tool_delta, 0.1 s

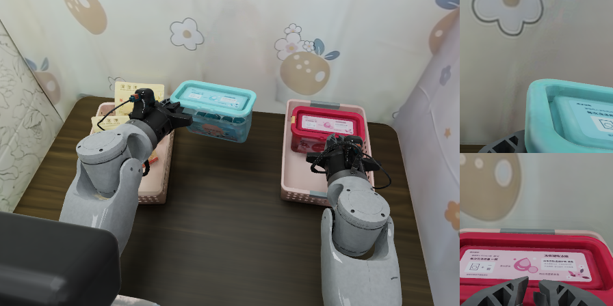R 241 568 414, 15 32 94, 99 1 -16, 10. L -125 512 493, 35 30 89, 93 -21 -29, 2. Camera 703, -1 83 56, 100 2 0

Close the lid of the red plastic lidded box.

R487468487502506501504 L501509520500501499498
